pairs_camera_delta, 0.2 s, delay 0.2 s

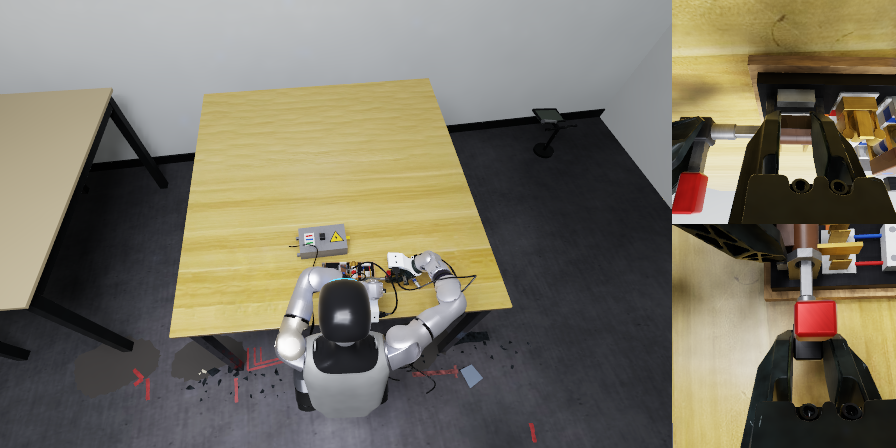R 181 187 1217, -64 42 64, -1 -85 53, 18. L 109 205 1209, 1 5 100, -100 0 1, 20. Camera 1181, -1 -53 -85

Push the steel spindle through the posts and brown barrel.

R: position x=-8 y=+0 z=+0 rotation rx=+0.2 ry=-0.3 rz=+0.0 grip=-15 | L: position x=+0 y=+0 z=+0 grip=-12
